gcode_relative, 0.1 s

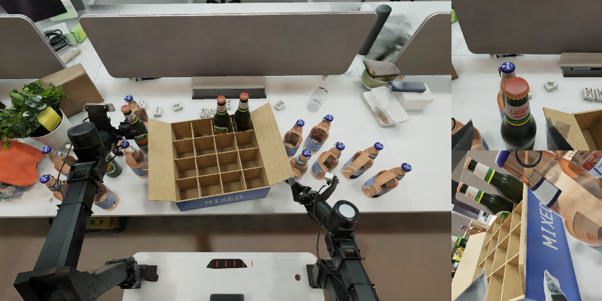R 274 -221 171, 85 48 -22, 11 -57 -82, 48. L 440 348 285, 93 1 -37, 1 -100 1, 55. Camera -8 2 896, 48 0 -87, 0 -100 0

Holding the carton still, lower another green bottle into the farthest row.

T1 G91 G1 X0.1 Y0.5 Z0.3 A-0.3 B0.0 C0.0 S47.9
T2 G91 G1 X0.1 Y-0.4 Z-0.2 A0.0 B0.0 C0.0 S56.3
